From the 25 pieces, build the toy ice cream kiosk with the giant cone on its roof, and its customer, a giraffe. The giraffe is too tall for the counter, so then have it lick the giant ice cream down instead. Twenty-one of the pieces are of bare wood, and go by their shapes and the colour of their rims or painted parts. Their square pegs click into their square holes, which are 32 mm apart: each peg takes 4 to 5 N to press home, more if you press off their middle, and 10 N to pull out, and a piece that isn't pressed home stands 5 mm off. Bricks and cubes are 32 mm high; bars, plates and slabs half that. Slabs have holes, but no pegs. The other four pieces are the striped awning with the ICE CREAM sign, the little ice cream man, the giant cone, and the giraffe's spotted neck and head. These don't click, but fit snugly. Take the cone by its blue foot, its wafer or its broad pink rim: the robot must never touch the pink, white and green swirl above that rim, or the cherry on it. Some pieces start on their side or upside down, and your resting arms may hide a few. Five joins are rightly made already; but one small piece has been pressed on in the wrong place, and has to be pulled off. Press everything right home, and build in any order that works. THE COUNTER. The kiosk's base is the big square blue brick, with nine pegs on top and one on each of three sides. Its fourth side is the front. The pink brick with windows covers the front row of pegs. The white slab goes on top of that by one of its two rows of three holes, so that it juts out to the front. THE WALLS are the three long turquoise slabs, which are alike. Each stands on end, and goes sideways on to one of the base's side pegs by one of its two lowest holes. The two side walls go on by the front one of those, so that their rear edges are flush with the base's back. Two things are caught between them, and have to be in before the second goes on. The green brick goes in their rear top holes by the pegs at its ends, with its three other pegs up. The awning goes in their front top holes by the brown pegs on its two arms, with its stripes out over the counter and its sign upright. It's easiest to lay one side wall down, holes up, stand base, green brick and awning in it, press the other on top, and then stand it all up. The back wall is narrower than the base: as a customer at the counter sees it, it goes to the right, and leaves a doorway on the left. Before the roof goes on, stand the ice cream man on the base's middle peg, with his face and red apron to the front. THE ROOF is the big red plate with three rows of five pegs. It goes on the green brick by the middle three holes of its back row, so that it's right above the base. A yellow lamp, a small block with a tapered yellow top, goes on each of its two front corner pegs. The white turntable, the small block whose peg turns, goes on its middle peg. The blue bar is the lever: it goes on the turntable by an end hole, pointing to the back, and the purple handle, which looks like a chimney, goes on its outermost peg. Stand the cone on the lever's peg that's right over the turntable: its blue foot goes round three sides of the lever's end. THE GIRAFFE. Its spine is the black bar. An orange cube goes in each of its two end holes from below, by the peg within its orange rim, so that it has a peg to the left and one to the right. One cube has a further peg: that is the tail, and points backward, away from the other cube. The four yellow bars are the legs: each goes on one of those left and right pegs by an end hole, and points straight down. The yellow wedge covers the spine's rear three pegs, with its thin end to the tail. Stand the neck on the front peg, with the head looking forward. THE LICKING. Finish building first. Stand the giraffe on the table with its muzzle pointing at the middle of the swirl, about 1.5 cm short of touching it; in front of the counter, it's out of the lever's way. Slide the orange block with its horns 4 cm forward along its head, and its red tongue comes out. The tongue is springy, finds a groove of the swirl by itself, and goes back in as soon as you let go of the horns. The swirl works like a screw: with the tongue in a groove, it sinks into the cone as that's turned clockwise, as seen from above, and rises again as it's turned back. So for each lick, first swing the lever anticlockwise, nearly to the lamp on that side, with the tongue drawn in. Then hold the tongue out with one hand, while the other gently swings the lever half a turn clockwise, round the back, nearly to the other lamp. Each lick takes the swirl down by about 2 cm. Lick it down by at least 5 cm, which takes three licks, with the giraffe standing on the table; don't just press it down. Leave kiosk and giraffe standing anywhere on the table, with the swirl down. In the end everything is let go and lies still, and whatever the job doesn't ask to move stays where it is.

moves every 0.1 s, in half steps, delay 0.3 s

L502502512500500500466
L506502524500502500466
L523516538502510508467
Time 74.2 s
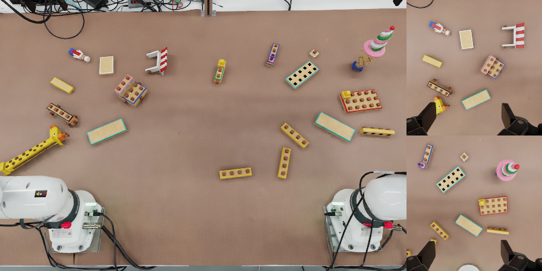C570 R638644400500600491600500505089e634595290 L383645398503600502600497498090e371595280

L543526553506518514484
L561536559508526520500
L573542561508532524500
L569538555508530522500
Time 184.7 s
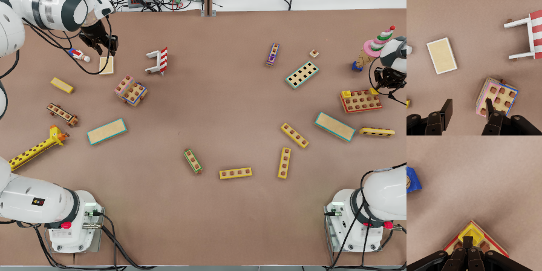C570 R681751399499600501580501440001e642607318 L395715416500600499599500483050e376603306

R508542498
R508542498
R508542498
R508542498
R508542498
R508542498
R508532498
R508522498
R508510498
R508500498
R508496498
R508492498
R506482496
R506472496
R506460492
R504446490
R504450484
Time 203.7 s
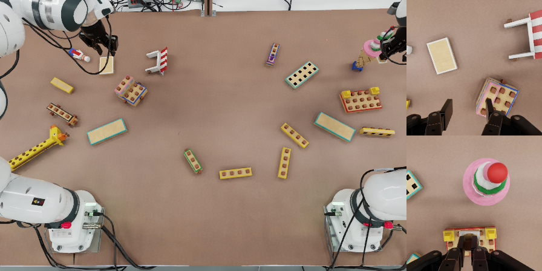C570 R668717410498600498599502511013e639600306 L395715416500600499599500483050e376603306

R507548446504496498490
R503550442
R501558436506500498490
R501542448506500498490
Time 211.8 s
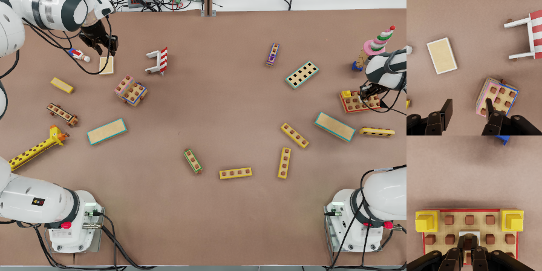C570 R667754389499600501599501515013e640604312 L395715416500600499599500483050e376603306

hold
R500508500
R500512500
R500516500
R500520500
R500524500
R500528500
R500528500
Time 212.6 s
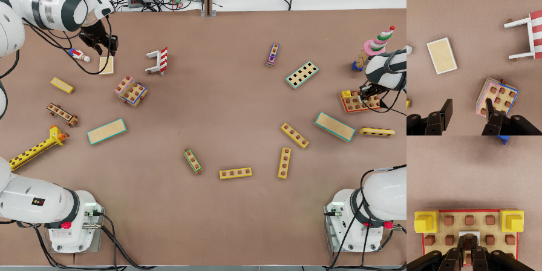C570 R667754390499600501599501515013e640604313 L395715416500600499599500483050e376603306

R500528500
R500528500
R500528500
R500528500
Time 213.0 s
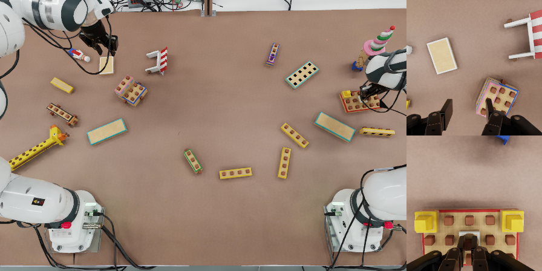C570 R667754390499600501599501515013e640604313 L395715416500600499599500483050e376603306

R500528500
R500528500
R500528500
R500520500 L494508506500498500538
R500512500 L488518512500496500538
R500504500 L478536522500490500537
R500496500500500500490 L469552534502486500523
R500496500500500500519 L461570547502484500511
R500496500500500500519 L455580555502482500500
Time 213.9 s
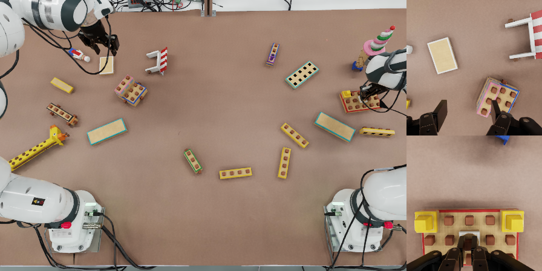C570 R667754390499600501599501515013e640604313 L394716416500600499599500485077e375604308

R500496500500500500519 L461572555502482500500
R500492500500500500509 L461572557502482500500
R500486500 L463572559502480498500
R500484500 L467564555502482498500
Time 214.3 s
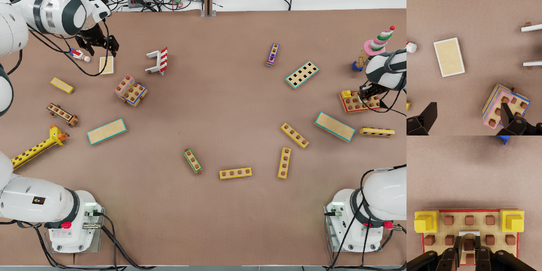C570 R667755389499600501599501515032e640604313 L388725420500600499600500493088e375607313

R500476500 L465568557502482498500
R500472498 L469568556502480498500
R498468496 L471566554504480496500
R498470494 L483548544504486496500
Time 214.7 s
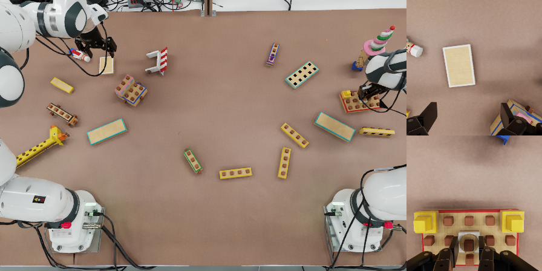C570 R667755390499600501599501515031e640604313 L381735426499600498600501501088e374612321

R498458490 L487542538504488496500
R498450488 L491536532502490496500
R498444486 L494534530502490496500
R498442486 L494532528504490496500
